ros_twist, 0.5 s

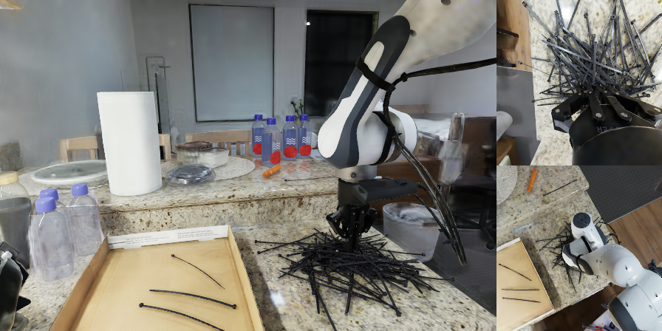R 465 -85 38, -1 0 -100, 9 100 -1, 14. Camera 1 412 399, 87 -42 -25, -44 -90 -1

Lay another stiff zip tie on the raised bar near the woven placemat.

twist: {linear: {x: 0.000, y: 0.000, z: 0.000}, angular: {x: 0.00, y: 0.00, z: 0.00}}
gripper: {position: 0.014}
